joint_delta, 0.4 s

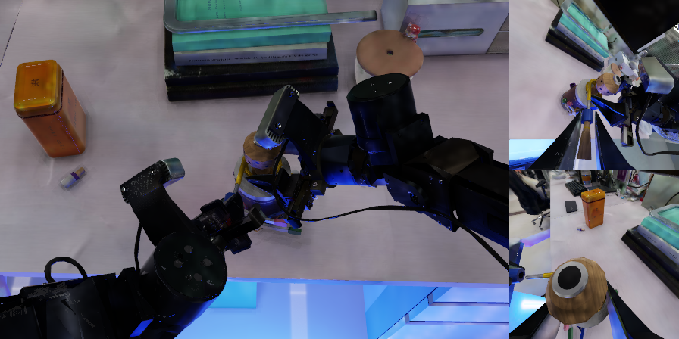R joints 32 92 54 1 -34 -21, 316 -4 125, 28 81 -52, 94 -34 -3, 50. L joints -62 74 40 1 -39 -69, 244 36 158, 82 -33 -46, 7 -74 67, 14. Camera 6 3 682, 48 1 -88, 0 -100 -1

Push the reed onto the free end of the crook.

R500500500500500500493 L505503493517513498493
